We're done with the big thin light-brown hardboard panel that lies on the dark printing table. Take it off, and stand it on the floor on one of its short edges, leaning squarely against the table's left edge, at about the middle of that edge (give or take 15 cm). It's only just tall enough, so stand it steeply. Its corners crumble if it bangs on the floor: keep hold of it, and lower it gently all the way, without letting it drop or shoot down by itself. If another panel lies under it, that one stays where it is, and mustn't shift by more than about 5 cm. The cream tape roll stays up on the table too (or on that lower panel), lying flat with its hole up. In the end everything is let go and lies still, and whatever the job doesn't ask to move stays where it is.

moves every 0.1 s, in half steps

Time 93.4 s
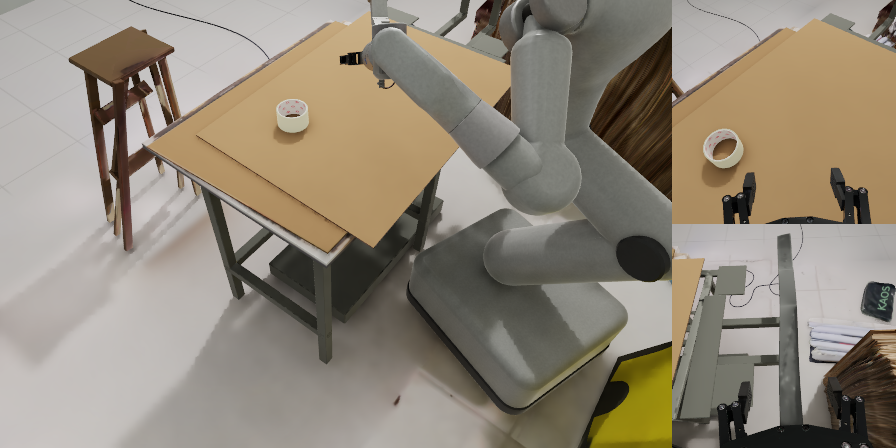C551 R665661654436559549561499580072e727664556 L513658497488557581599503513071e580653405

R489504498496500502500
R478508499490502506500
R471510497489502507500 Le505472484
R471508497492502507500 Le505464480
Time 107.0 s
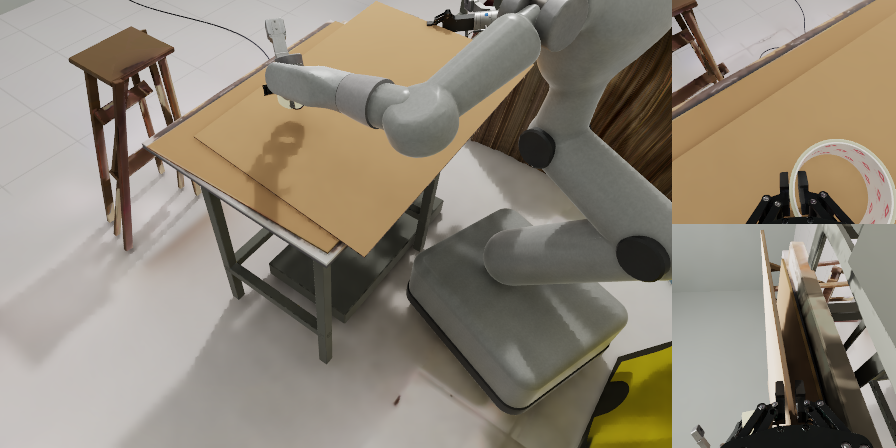C551 R571714633402516512516599503009e685672570 L459699529477564573595500530008e532639428

R514478492505500512492 L501470505503500502492
R512478491505500512493 L502470504
R512478491505502512494 L502470504503500502492
R511480493505502512495 L502470504
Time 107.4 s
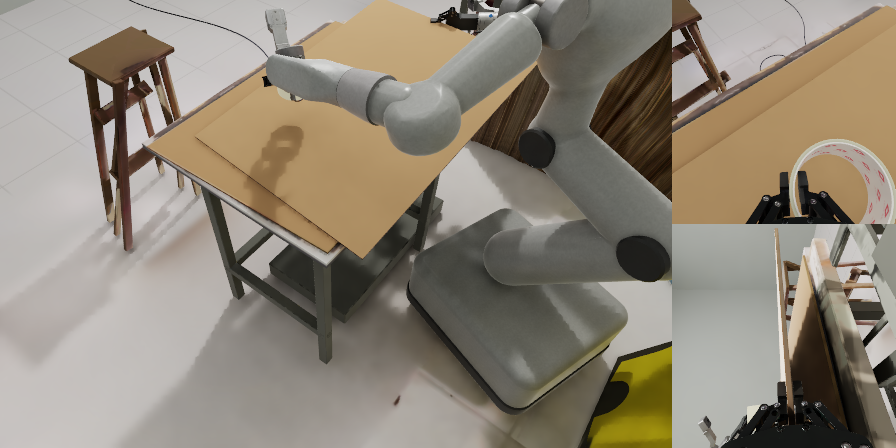C551 R572710631401507513507600506006e687674567 L460694530476562575595500530008e532637427

R508490498503500506495 L502484504
R505496503 L501494503
R502494504
R502494504
R502494504
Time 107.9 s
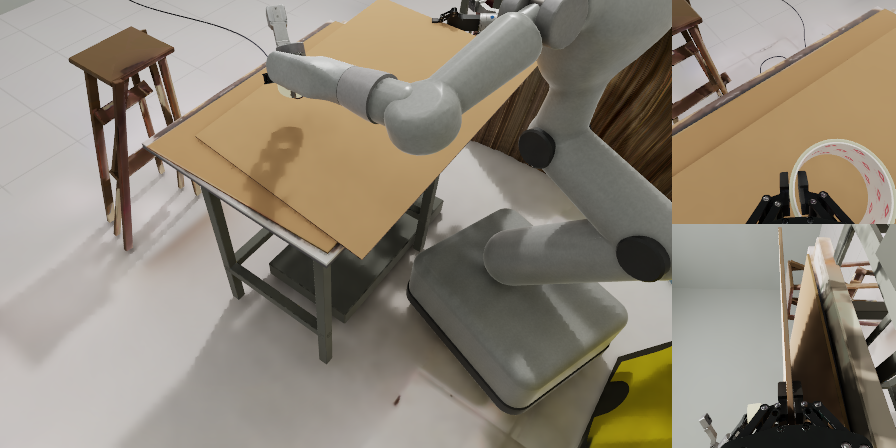C551 R573709630401505512506600507006e688674567 L460692530476562575595500530008e532636427

R502494504
R501494503
R501496503
R501496503
R501496503
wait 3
R496498491500504500496 L500500507
R491498479 L502498517500496500492
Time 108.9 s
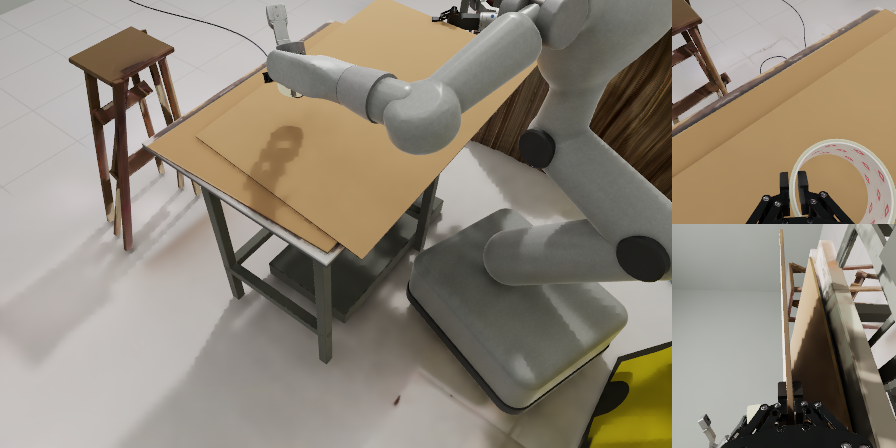C551 R573708630401505514506599508006e689675566 L460692531475562574595501531008e532637427

R490502469497504501496 L503498523
R490504466 L507496525501496498492
R488504465497504501496 L505496524
R487504462500504500496 L505496524501496498492
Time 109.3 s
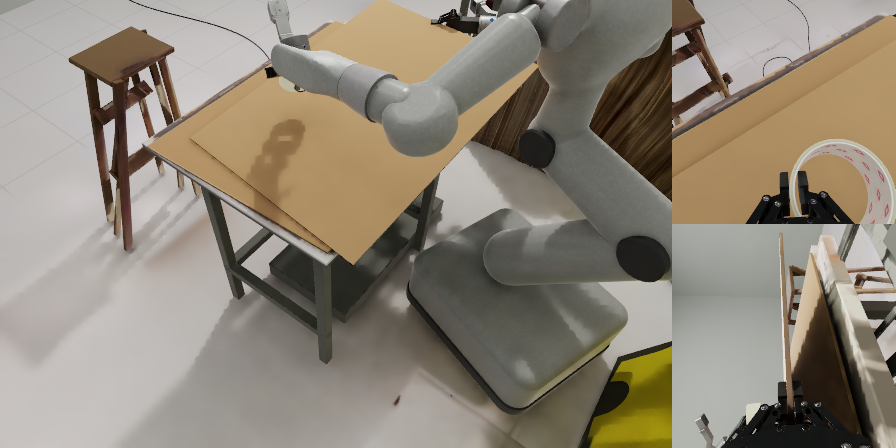C551 R571708625402505518506600507006e692677562 L461692535473563573594500534008e531639429

R485504461500504500496 L503498523
R489504468 L504496521500498500492
R489504468497502501496 L504496521500496500492
R487504467497504501496 L504496521
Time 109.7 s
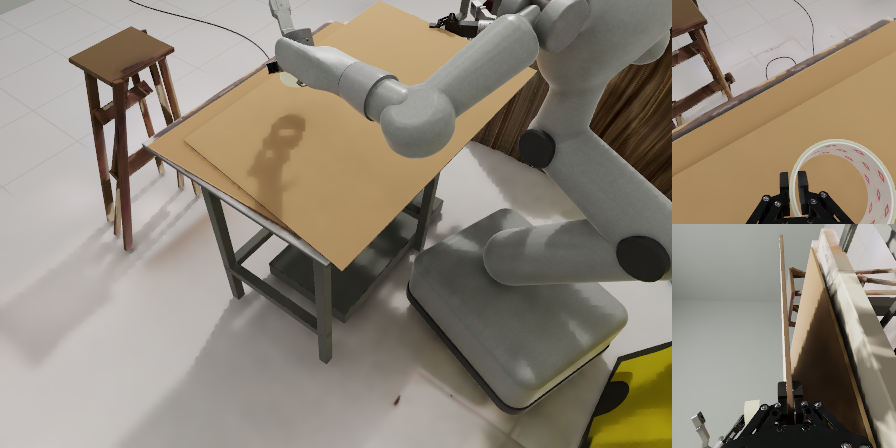C551 R570708620402505521507600507006e693679558 L461691539472563572593500536008e531642431

R484504463 L505498524501496498492
R486504464498502499496 L503498523500494500492
R487504462498504499496 L507496525
R486506460 L507496525500496500492
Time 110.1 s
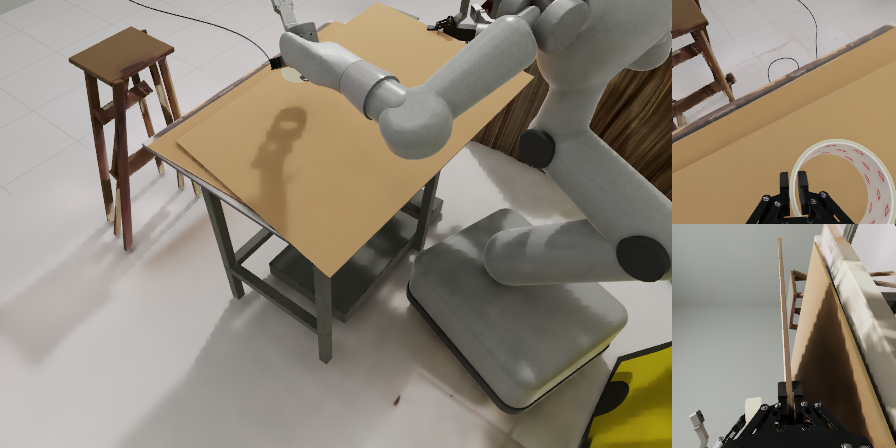C551 R567707615403504524506600507005e694681553 L462691543469563571592500540008e531645434

R488510461498502499496 L504496525
R489510468e495512472 L504496521503498499492
R485510466499502497496e494512471 L502496520503496499492
R484508463 L504500521501496498492
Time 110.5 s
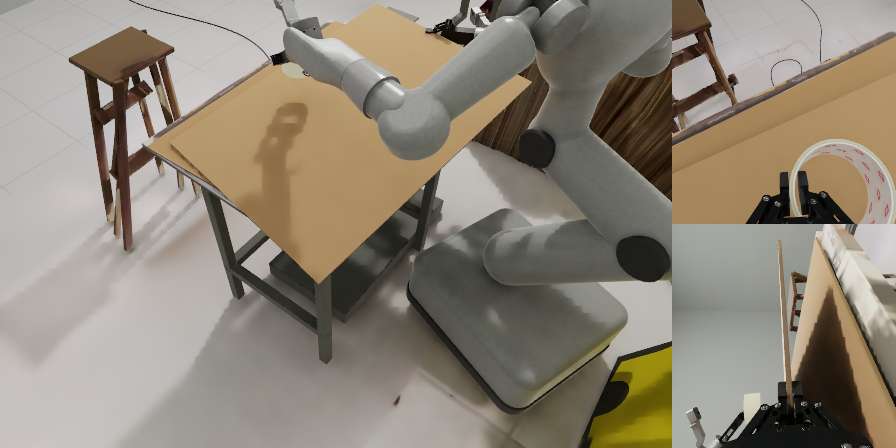C551 R565707610404504527506600507006e693683549 L462690547467563570591500542008e531648437

R484510460498502499496 L507496525500496500492
R484512460 L505496524
R483510458497502498496 L506496526501496498492
R483508458 L504498525
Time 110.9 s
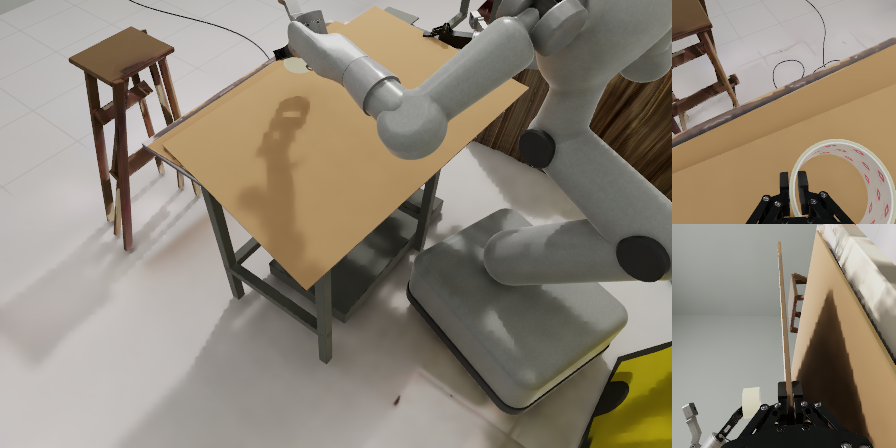C551 R563707605405504529506600507006e693684545 L463690552466564569589499545008e531651441

R483510458498502499496 L505496524501496498492
R486510464 L502498517
R483510465 L502498520500498500492
R482510464499500497496 L502500520500496500492
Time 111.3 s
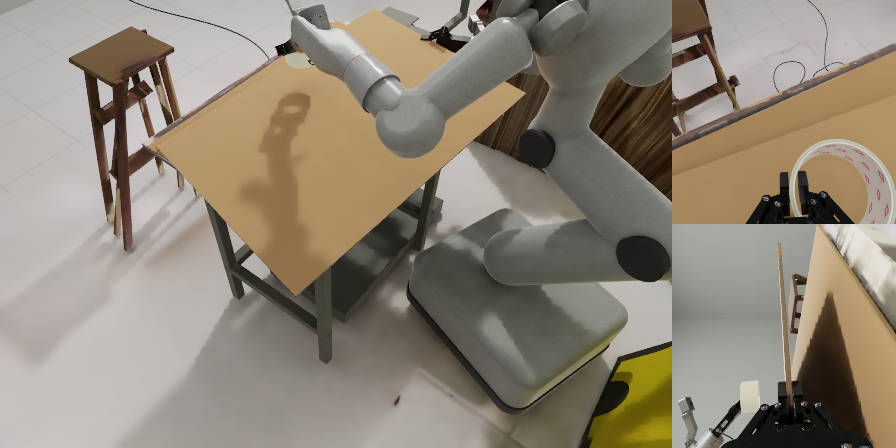C551 R561707601405504532506600507006e692685542 L464689556464564568588499547008e531653445

R480508458 L503500523
R480508458 L505498524500496500492
R479510460498500499496 L503498523
R478510457e487506471 L507498525501498498492
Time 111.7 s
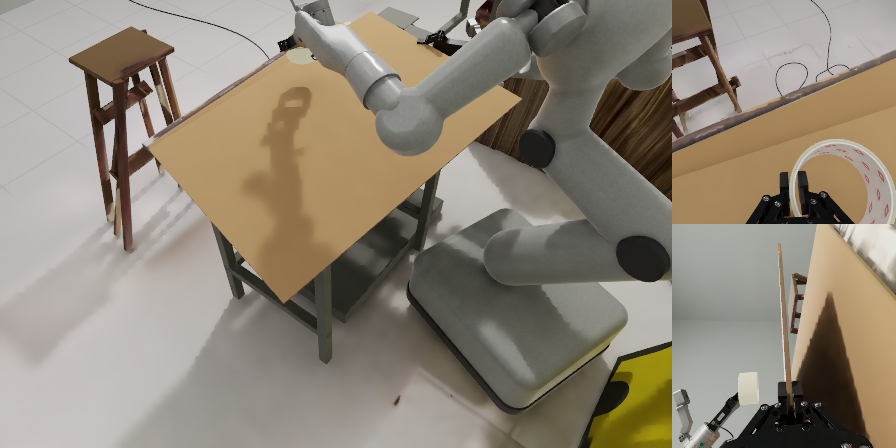C551 R558707596406504533507599508006e691686539 L465689560462564567587499549008e531656450

R478508457499500497496 L505498524499496497492
R483508465 L502500517
R483508465 L502498520
R483510462 L502500520
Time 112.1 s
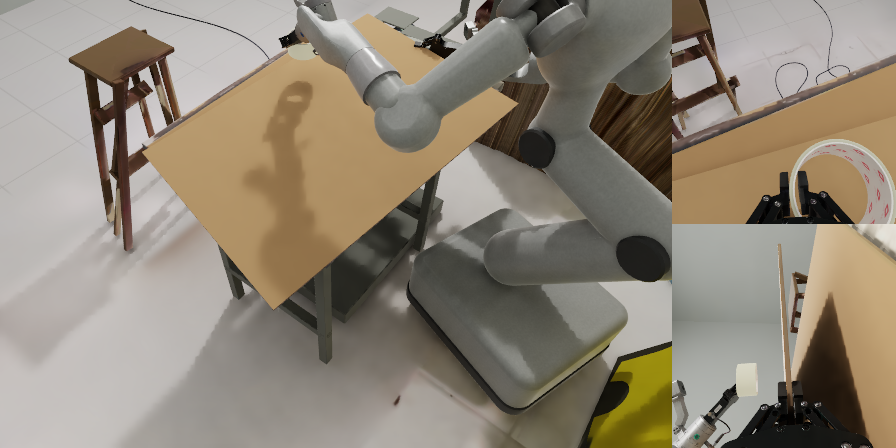C551 R555707592406504534507599508006e689687535 L465688564462565566586499551008e531657454

R478510457497500498496 L505500524
R478510457 L505502524e493494517
R478508457e493502496 L505500524e493492517
R480508458e496500500 L501500522
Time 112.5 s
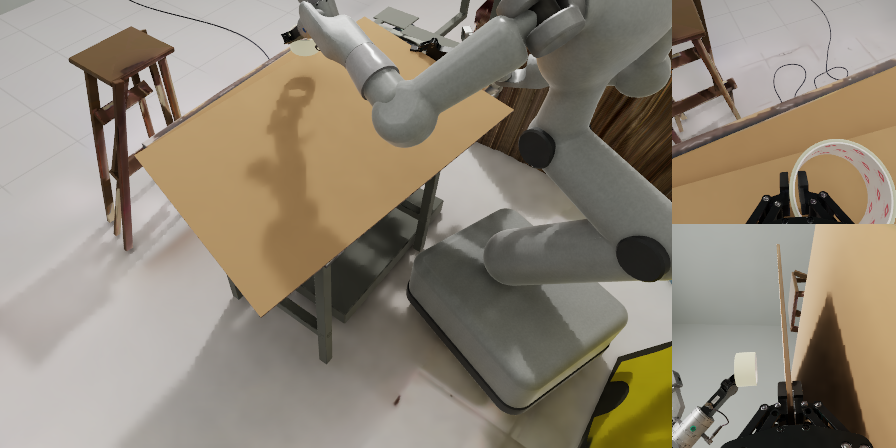C551 R552707586407504536507599507006e687687533 L466688569462565566586499551008e530657458

R478508457499498497496 L503500523498498499492
R483508465 L503502515
R483510462499494497496 L502498520
R484512460499492497496 L503502523500502500492
